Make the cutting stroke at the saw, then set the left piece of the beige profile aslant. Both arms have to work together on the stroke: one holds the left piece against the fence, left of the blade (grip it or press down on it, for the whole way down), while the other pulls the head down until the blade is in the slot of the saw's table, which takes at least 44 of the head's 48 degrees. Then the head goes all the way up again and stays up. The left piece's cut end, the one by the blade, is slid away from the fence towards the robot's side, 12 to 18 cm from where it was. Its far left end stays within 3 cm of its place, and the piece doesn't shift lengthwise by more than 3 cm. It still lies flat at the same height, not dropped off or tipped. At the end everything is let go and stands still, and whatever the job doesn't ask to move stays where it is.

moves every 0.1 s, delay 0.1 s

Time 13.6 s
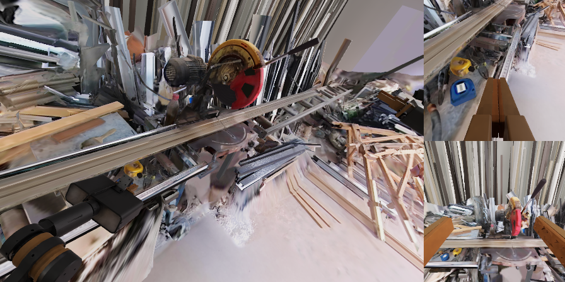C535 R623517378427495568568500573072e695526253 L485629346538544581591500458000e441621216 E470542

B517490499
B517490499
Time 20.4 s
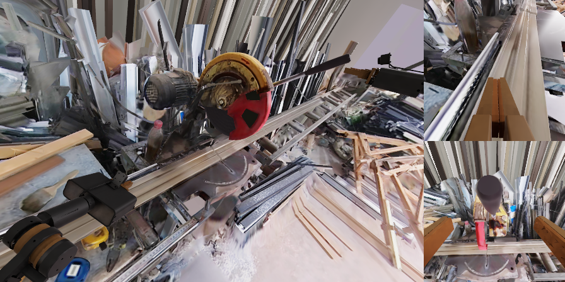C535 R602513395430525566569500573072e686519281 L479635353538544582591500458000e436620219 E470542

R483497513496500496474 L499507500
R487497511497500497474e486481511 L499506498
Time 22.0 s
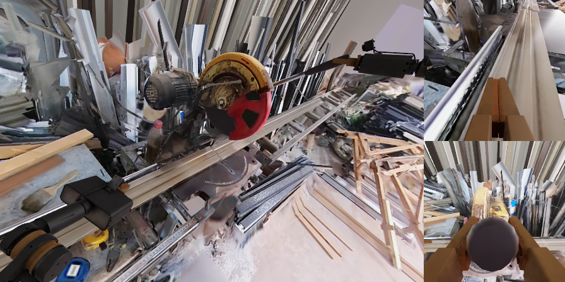C535 R595512401432534564568499573025e678508288 L478639353538542583591500458000e435621218 E470542

L499503499
L499503499
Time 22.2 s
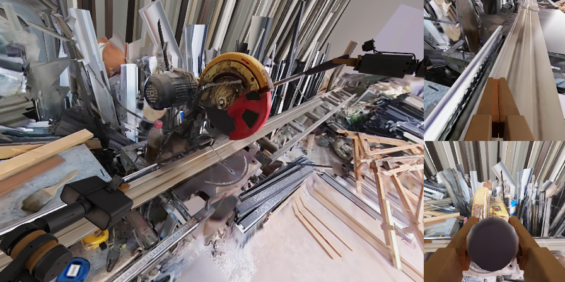C535 R595512401432534564568499573025e678508288 L478639353538542583591500458000e435621218 E470542

L499503499
L499503499
L499503499
L500503499
L500502500
R502503498501500501490 L499502500
R504506496 L499502499
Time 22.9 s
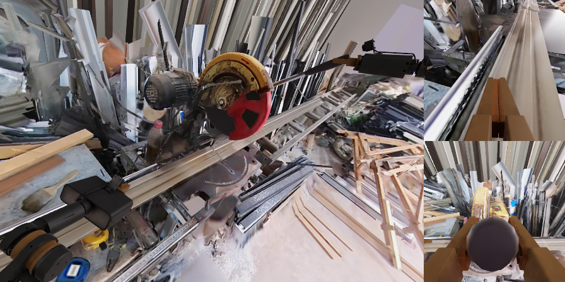C535 R595512401432534565568499573025e678509288 L478639353538542583591500458000e435621218 E470542

R510513490502500502490
R514518486504500504490 L500502500
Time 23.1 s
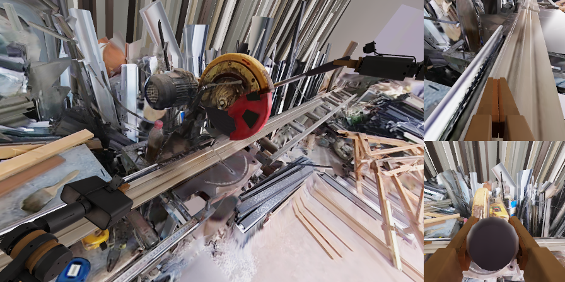C535 R597513400431532565569499573025e680511286 L478639353538542583591500458000e435621218 E470542

R519528481505499505490
R523535478506499506490
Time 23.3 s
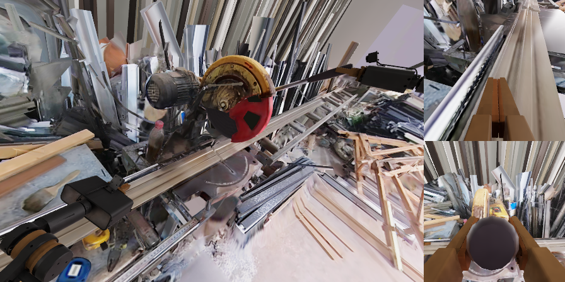C535 R600517397430527566569499573025e685516281 L478639353538542582591500458000e435621218 E470542

R526542476507500506490
R527547475507500507490
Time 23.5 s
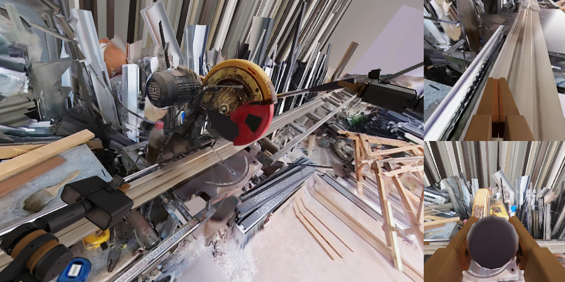C535 R606525392429519567568498573025e690523274 L478639353538542582591500458000e435621218 E470542

R526549476506500508490
R524549477507500508490
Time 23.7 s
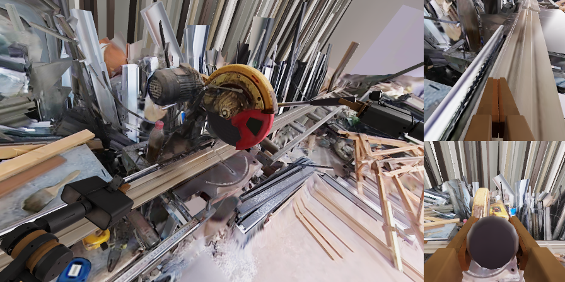C535 R611534387427511568568497573025e693530266 L478639353538542582591500458000e435621218 E470542

R522550479506500509490
R521551482506501509490
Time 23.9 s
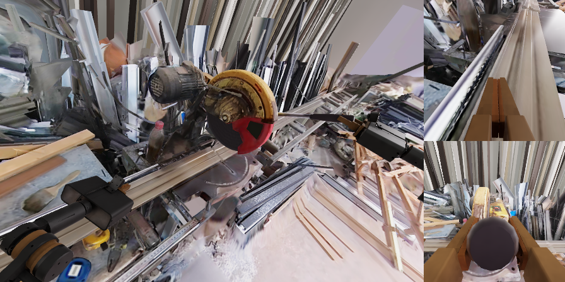C535 R616545382427503568568496573025e695540260 L478639353538542582591500458000e435621218 E470542

R518552484506500509490e498563480
R517553485506500510490e493565483 L500502499
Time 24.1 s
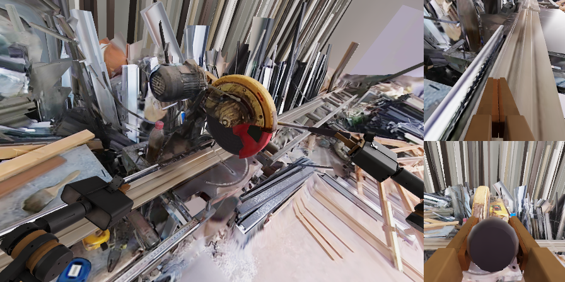C535 R620556378427495568568496573025e696551255 L478639353538542582591500458000e435621218 E470542

R515553487507500510490 L500502499
R513557489506500509490 L499502500
